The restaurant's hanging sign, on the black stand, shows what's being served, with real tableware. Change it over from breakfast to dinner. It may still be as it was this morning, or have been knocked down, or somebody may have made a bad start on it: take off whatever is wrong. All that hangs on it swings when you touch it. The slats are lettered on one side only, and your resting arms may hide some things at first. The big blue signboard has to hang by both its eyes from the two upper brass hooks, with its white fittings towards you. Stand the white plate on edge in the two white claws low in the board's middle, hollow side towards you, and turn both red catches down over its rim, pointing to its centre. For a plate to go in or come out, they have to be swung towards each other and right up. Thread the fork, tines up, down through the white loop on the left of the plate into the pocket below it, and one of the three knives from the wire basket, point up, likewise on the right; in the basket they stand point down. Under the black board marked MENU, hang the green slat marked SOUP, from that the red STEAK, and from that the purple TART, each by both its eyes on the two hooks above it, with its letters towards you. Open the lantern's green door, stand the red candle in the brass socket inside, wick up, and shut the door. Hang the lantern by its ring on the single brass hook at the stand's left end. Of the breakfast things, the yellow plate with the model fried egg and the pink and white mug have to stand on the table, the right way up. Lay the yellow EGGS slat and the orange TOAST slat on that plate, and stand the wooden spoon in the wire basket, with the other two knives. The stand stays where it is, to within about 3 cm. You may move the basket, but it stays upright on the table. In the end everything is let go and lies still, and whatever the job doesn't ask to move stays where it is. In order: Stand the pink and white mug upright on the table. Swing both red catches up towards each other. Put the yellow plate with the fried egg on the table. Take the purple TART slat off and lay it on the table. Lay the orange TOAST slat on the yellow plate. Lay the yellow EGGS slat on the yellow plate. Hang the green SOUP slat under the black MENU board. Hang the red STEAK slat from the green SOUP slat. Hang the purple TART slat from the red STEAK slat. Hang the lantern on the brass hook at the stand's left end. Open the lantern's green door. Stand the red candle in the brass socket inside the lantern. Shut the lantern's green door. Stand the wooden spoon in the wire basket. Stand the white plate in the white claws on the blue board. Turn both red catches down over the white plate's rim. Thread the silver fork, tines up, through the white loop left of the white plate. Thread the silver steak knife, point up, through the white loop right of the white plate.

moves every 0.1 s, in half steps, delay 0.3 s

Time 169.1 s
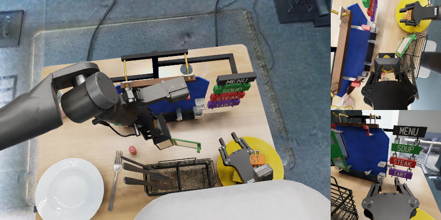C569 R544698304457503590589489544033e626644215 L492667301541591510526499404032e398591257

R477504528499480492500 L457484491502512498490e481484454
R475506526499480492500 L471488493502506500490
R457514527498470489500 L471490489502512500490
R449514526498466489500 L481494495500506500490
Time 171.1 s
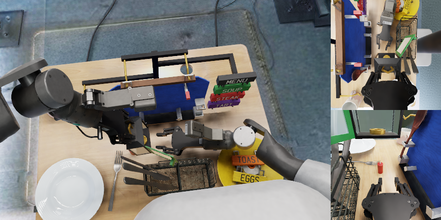C569 R493714303405531505503493600033e609660251 L480662297543590505512499401032e391588244

R483510493496492497500
R487508496496494497500
R489508496496494497500
R488506498498494498500
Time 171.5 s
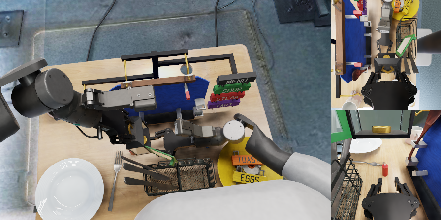C569 R487716301405532495494497600033e604662256 L480662297543590505512499401032e391588244

R490506496
R490506496498496498500
R490508496496494497500
R494504499
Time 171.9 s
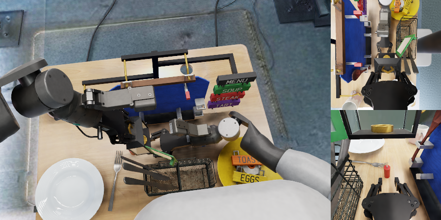C569 R484717299406533490489499599033e600662258 L480662297543590505512499401032e391588244

Re497504495
hold
hold
hold
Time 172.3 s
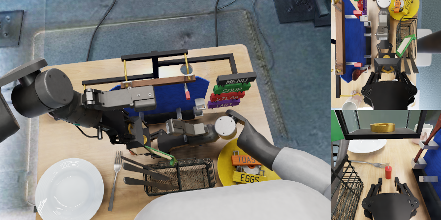C569 R483718299407534487486500599033e599663259 L480662297543590505512499401032e391588244

hold
R486506500
R472512499
R478508500
R484506501
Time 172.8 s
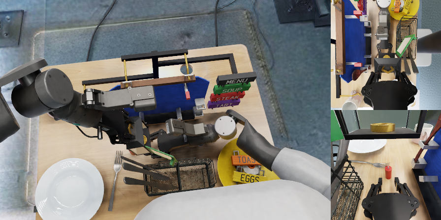C569 R483719299407534487487501599033e598663258 L480662297543590505512499401032e391588244

R482508501
R478506498502502500500
R486506500
R488504498
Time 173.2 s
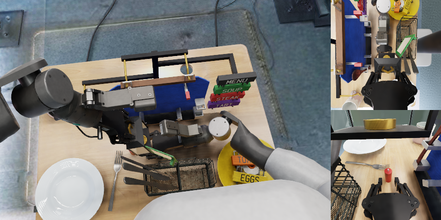C569 R478720298407534487487501599033e595664259 L480662297543590505512499401032e391588244

R488506498
R488504498
R488504500
R487504502
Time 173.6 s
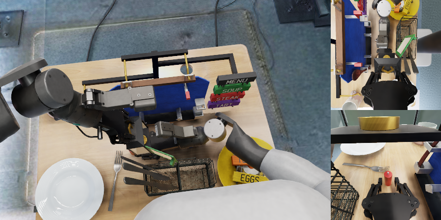C569 R475721298407534488488500599033e592665259 L480662297543590505512499401032e391588244

R492502501
R498500502502500498495
R500500502502500498495
R500498502500500500490
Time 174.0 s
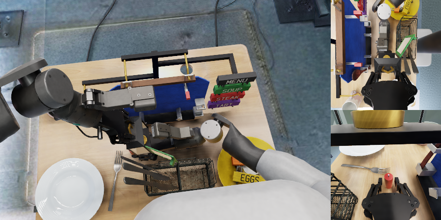C569 R473722298407534488488500599033e590666259 L480662297543590505512499401032e391588244

R500500502500500500490
R500500502500500500490
R500498502500500500490
R500498500500500500490
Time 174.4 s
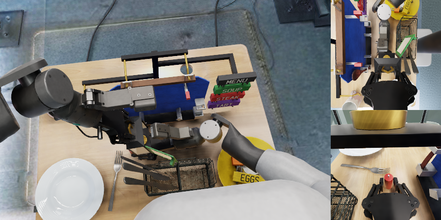C569 R473722298407535488488500599025e590666260 L480662297543590505512499401032e391588244

R500498500500500500495
R500498500500500500495
R500498500500500500495
R500500500500500500505
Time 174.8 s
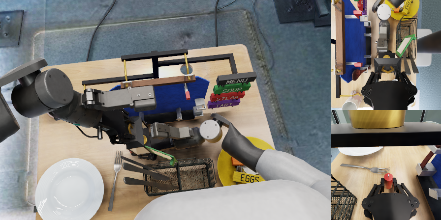C569 R473723298407535489488500599021e590666260 L480662297543590505512499401032e391588244

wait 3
R506478503
R511454504500498502500
R533448508501496506500
R553458509501496506500
R549474510
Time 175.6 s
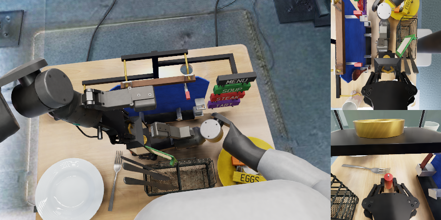C569 R474720298407535488487501599021e592665260 L480662297543590505512499401032e391588244

R548476506499498504500
R558472506497496506500
R569474510497498504500
R541482507e521494485
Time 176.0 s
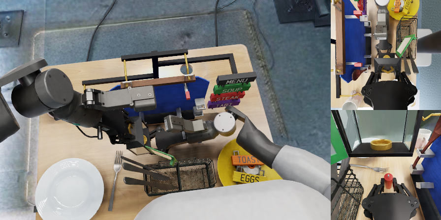C569 R484711299406531485484500599021e601662259 L480662297543590505512499401032e391588244

R540482505499498504500e519494485
R552474505
R569472512499500504500
R542480505
